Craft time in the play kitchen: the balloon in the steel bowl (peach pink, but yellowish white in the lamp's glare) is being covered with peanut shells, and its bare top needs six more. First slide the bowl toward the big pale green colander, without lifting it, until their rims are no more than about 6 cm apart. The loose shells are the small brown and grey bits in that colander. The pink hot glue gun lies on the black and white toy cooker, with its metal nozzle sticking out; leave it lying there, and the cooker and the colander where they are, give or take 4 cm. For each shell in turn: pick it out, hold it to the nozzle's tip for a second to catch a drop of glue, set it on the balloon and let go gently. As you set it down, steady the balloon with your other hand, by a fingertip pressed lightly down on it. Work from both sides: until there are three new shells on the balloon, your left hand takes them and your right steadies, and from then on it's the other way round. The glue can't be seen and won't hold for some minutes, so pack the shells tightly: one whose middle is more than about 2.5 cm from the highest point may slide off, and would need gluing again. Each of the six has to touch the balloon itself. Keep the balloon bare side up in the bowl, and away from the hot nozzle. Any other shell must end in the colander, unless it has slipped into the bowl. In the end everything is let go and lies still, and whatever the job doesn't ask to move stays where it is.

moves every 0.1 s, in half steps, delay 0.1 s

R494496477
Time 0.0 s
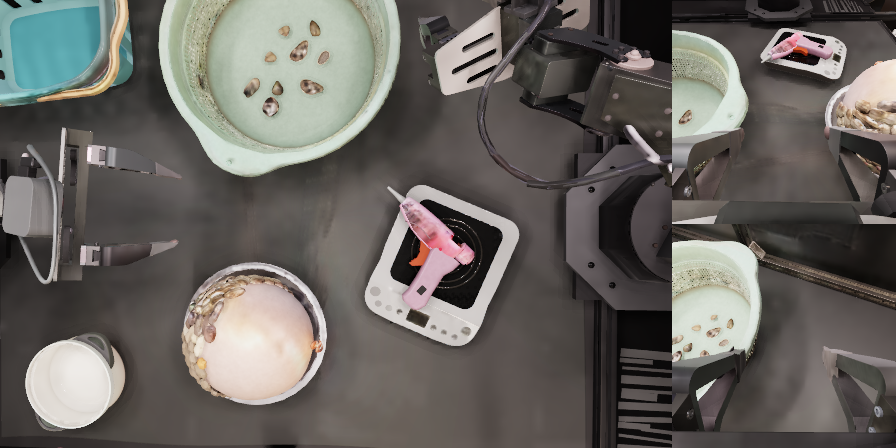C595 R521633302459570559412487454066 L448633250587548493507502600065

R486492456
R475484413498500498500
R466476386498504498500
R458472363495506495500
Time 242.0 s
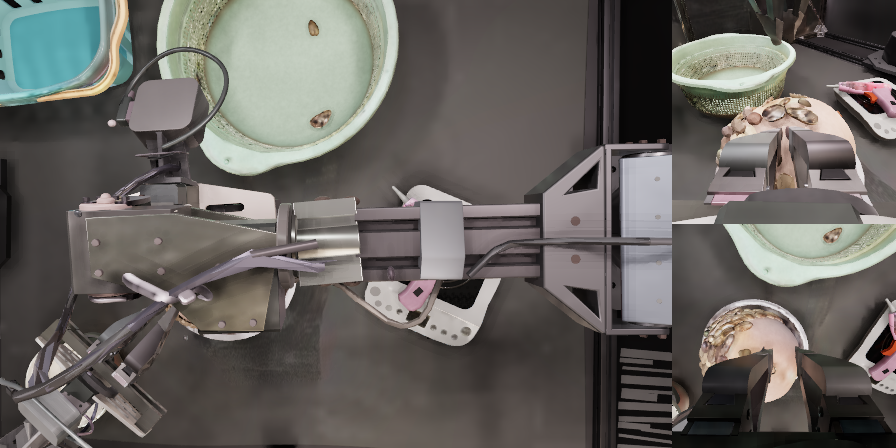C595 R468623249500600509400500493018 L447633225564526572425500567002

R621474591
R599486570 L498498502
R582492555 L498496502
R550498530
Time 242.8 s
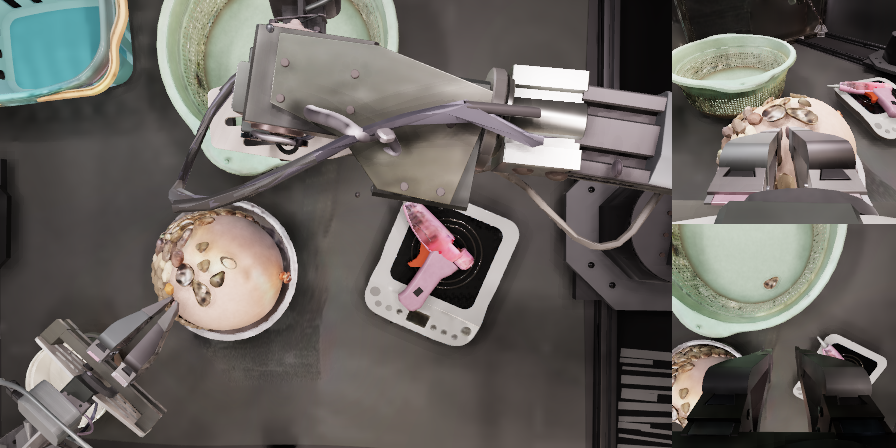C595 R491618267499600509400499495018 L447633225564526572425500567002

R507500503 L500494500
R504502499 L502496500
L500496500
hold
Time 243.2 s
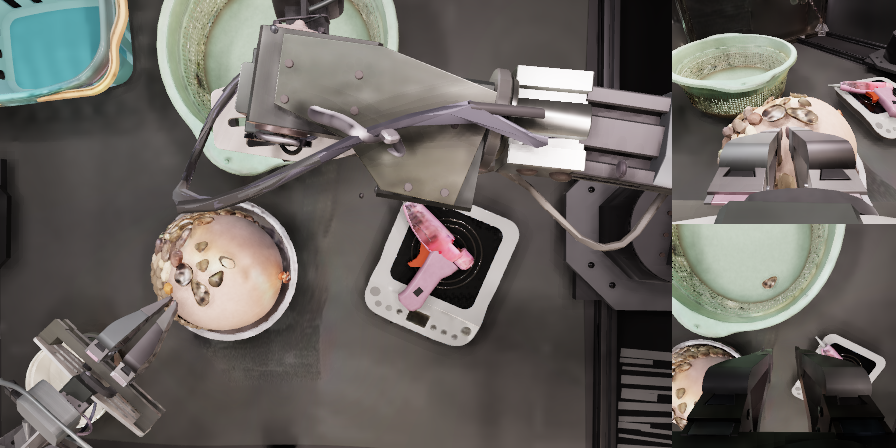C595 R491618267499600509400499494018 L447632225564527572425500566002

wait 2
L502498500
L502500498
hold
L500498498
L499498496
L499498496
L499496496
L501492496
L499492496
L499484496
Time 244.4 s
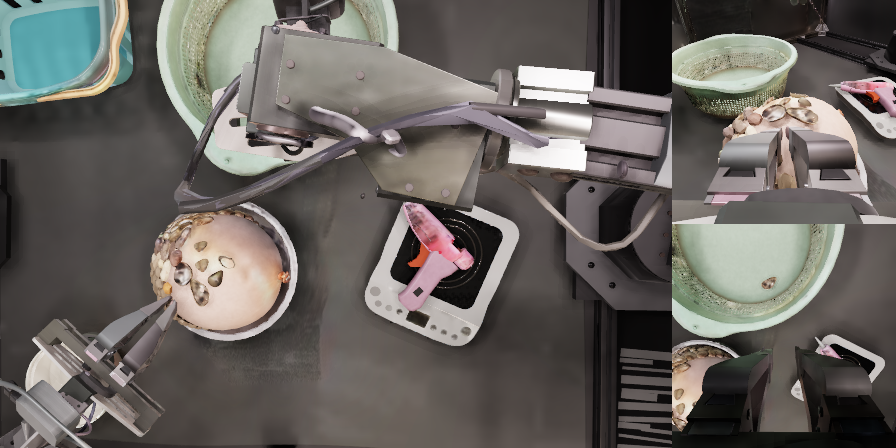C595 R491618268499600509400500494018 L447632226564527572425499566002

L499480494
L499474492
L498470490
L496468487
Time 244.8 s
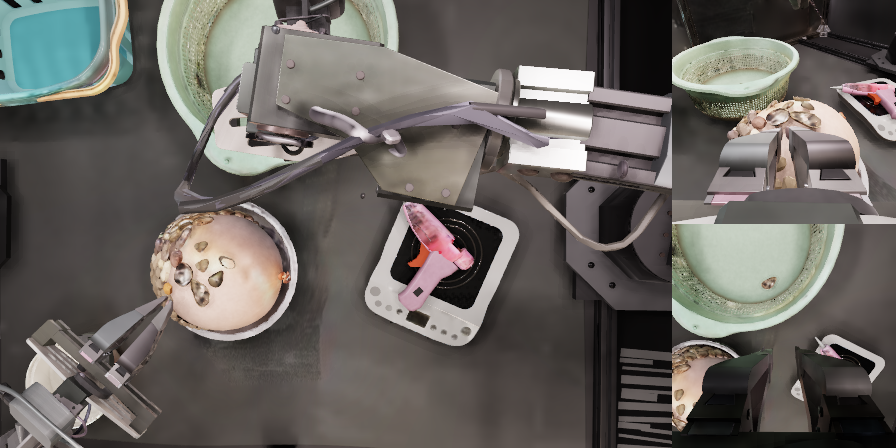C595 R491618268499600509400500494018 L446630226563527573425498566002

L493468483
L496478487
L500484486
L500490490
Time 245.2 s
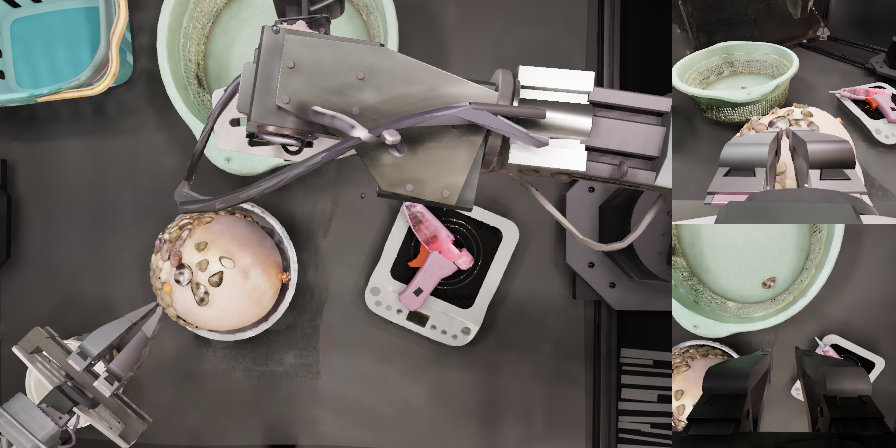C595 R491618268499600509400500494018 L445627225563527573425498566002

L501490492
L503490491
L503494491
L501494494
L501496496
L502496498
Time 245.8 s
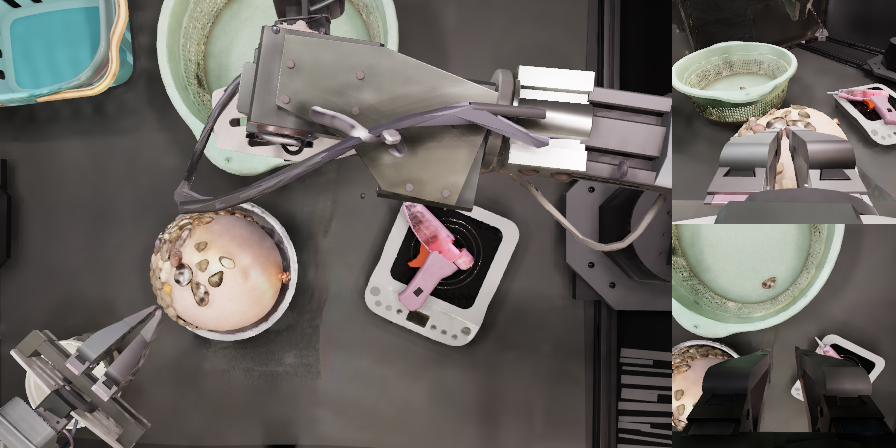C595 R491618268499600509400499494018 L445626224564527572425499566002

hold
hold
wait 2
R500500500500500500532 L488490488500500500540
R500500502500500500532 L478480475500500500540
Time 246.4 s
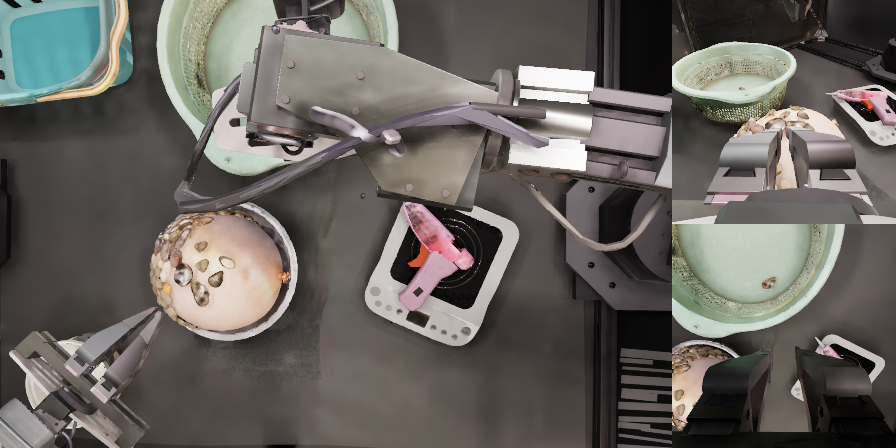C595 R491618268499600509400499494024 L445625224564527572425500566009

R500500500500500500520 L460466456500500498534
L450456444500500500514
L450458448500500500505
L456466457
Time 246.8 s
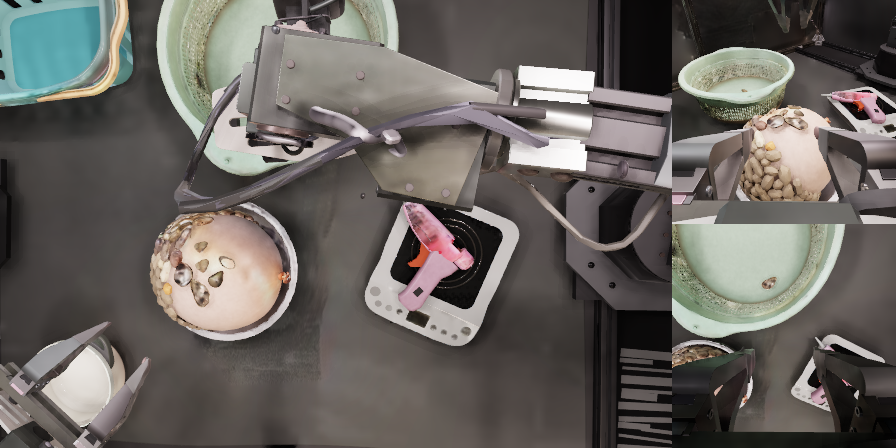C595 R491618268499600509400499494050 L439619216564526572426500567049

L476482478
L490494491
hold
hold
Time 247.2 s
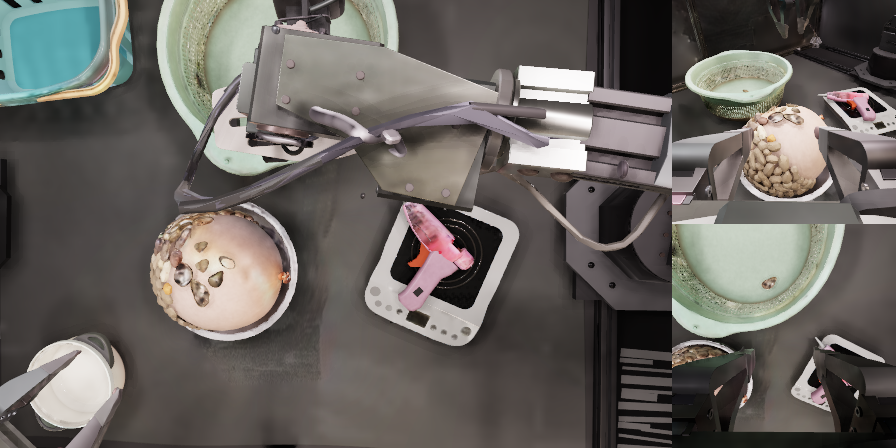C595 R491618268499600509400499494050 L435615211565526572426500567049

hold
hold
hold
hold
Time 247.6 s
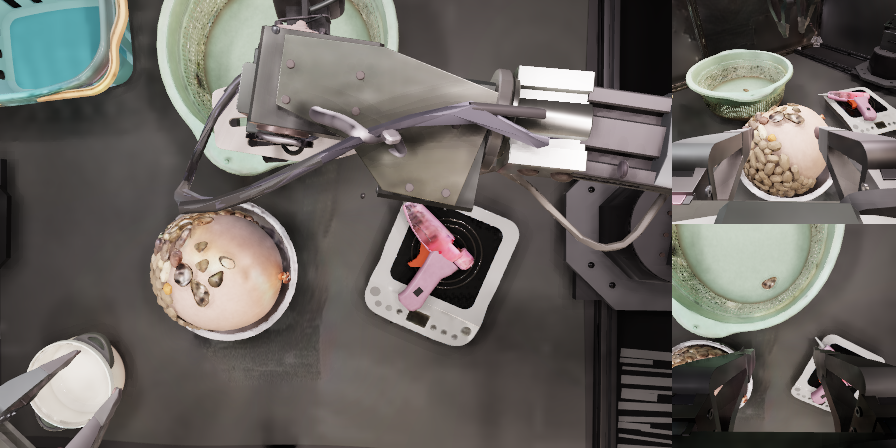C595 R491618268499600509400499494050 L435615211564526572426500567049

hold
hold
hold
hold
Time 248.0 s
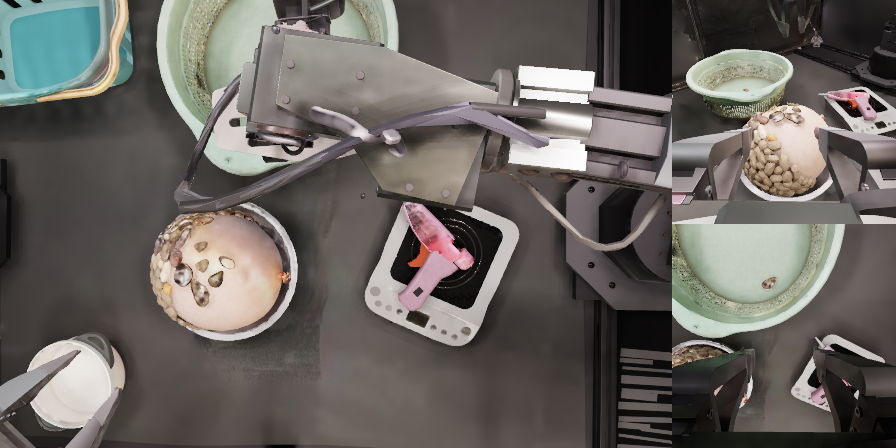C595 R491618268499600509400499494050 L435616211564526572425500567049

hold
hold
hold
hold
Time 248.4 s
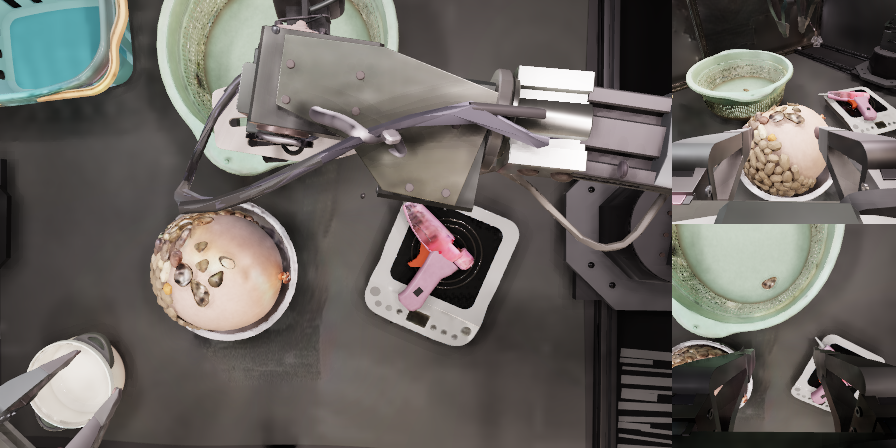C595 R491618268499600509400499494050 L435616211564526572425500567049

done
